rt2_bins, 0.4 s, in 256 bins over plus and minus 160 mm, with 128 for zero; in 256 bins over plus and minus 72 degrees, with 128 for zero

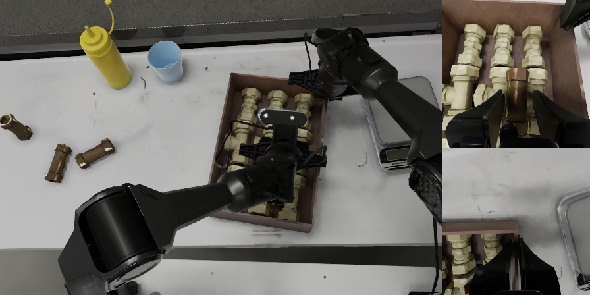R 413 -122 75, 17 -2 -98, -15 -99 0, 4. L 304 -34 62, 56 -10 -82, -16 -99 0, 37. Camera 4 1 845, 35 11 -93, 4 -99 -11

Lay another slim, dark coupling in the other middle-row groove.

0 128 128 128 128 128 128 255 121 162 160 143 136 112 161
